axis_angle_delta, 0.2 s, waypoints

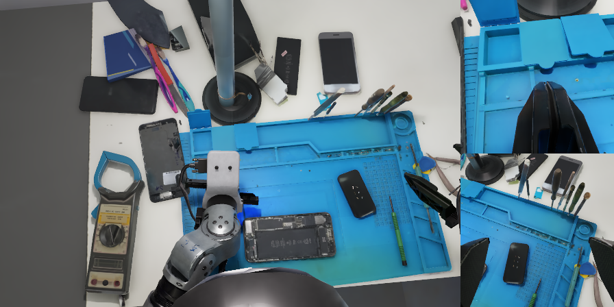R 244 -266 189, 71 37 -60, 42 -91 -6, 82. L 304 26 22, 79 -7 -61, -10 -99 -1, 0. Camera 118 26 711, 29 -2 -96, -6 -100 0

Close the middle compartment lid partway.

left position: 0.1 -0.1 0.3; rotation: -0.42 -0.89 -0.19 0.5
